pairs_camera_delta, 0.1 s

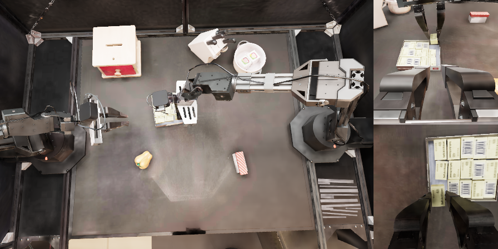R -29 -34 890, -31 37 88, -17 -93 33, 19. L -200 -16 817, 89 -4 45, 15 96 -22, 13. Camera 917, 0 -22 -98

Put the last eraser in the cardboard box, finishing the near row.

R: position x=-3 y=-1 z=+5 rotation rx=+0.0 ry=+0.1 rz=+0.3 grip=-14 | L: position x=+0 y=+0 z=+0 rotation rx=+0.0 ry=+0.0 rz=+0.1 grip=+1
